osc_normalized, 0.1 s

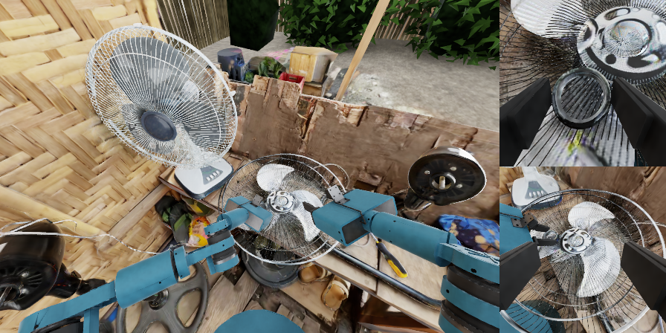R 529 -128 287, 63 40 -67, 54 -84 0, 72. L 587 45 107, 60 -30 -75, -45 -89 -1, 52. Camera 270 4 727, 64 14 -76, 13 -99 -7

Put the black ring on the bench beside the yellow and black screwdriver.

[0.000, 0.000, 0.000, 0.000, 0.000, 0.000, -1.00, 0.000, 0.000, 0.000, 0.000, 0.000, 0.000, -0.88]
